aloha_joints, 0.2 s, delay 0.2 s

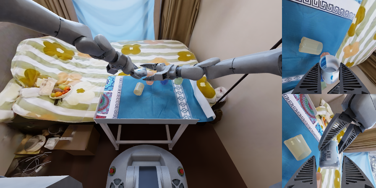R joints 33 -44 -123 -80 4 20 -12, 653 19 140, 49 78 -40, 43 18 89, 85. L joints -65 34 147 -97 103 -6 5, 645 55 140, 44 -46 -77, 90 28 35, 61. Base. Head 0 51. Camera 47 25 631, 65 1 -76, 1 -100 -1
[-1.128, 0.588, 2.563, -1.694, 1.803, -0.107, 0.094, 0.51, 0.578, -0.771, -2.152, -1.404, 0.063, 0.347, -0.212, 0.71, 0.000, 0.000, 0.000, 0.000, 0.885]

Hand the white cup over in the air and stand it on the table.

[-1.128, 0.588, 2.563, -1.694, 1.803, -0.107, 0.094, 0.48, 0.581, -0.780, -2.152, -1.417, 0.062, 0.348, -0.212, 0.74, 0.000, 0.000, 0.000, 0.000, 0.885]
